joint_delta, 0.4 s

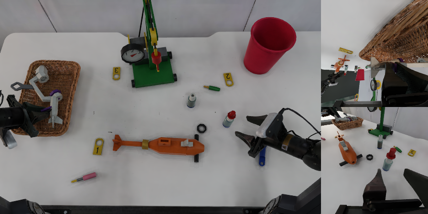R joints -39 119 -28 -88 -60 -1, 286 -292 66, 56 65 -51, 76 -65 1, 62. L joints 37 113 -51 -63 50 -42, 336 369 93, 42 -52 -74, 78 63 0, 17. Camera -8 -24 853, 43 1 -90, -1 -100 -2

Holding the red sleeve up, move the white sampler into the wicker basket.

R500500500500500500501 L500510502491497513483
